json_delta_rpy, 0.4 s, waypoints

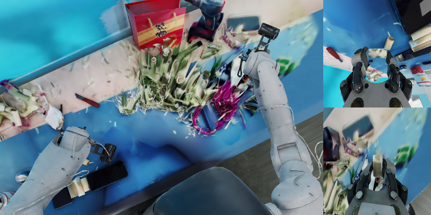R 476 -542 100, 39 -47 -79, -77 -63 -1, 26. L 445 240 65, 7 7 -99, -71 70 -1, 48. Camera 210 28 1276, 20 -10 -97, -46 -89 0

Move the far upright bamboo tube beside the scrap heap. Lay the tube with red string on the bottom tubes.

{"right": {"position": {"x": -18.3, "y": 108.7, "z": 11.0}, "rotation": {"roll": -0.2, "pitch": 0.5, "yaw": 14.5}, "grip": 0.10}, "left": {"position": {"x": -75.0, "y": 70.9, "z": 7.3}, "rotation": {"roll": -3.0, "pitch": 2.9, "yaw": 27.8}, "grip": 0.30}}
